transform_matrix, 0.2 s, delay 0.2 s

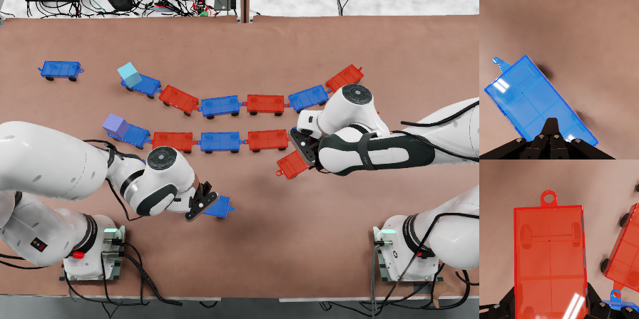R 247 -194 124, -8 16 -98, 87 50 1, 72. L 107 164 58, -11 -13 -99, -63 77 -3, 0. Camera -93 17 1041, 34 1 -94, 0 -100 -1
right matrix: -0.490 0.868 -0.080 0.247 0.853 0.496 0.164 -0.194 0.182 0.012 -0.983 0.124; gripper: 0.072
left matrix: -0.765 -0.634 -0.113 0.107 -0.622 0.773 -0.125 0.164 0.167 -0.025 -0.986 0.058; gripper: 0.000

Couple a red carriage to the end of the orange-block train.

right matrix: -0.454 0.886 -0.097 0.207 0.866 0.464 0.185 -0.133 0.209 0.000 -0.978 0.129; gripper: 0.032
left matrix: -0.757 -0.640 -0.129 0.105 -0.631 0.768 -0.110 0.166 0.170 -0.002 -0.985 0.047
